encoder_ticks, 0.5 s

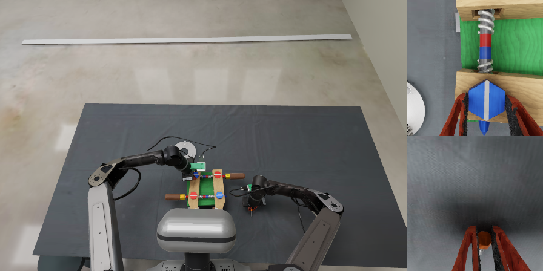R joints 13 134 -63 -17 -84 71, 307 -247 14, -20 0 -98, 2 -100 0, 12. L joints -32 158 -80 6 68 13, 445 36 147, 0 -34 -94, -100 1 -1, 32. Camera 52 -24 1212, 50 1 -87, -1 -100 -2
2199,3575,1331,1855,1087,2852,12,1679,3846,1142,2112,2819,2194,32

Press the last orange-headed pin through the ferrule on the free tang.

2238,3561,1371,1890,1068,2875,0,1679,3846,1142,2112,2819,2194,0
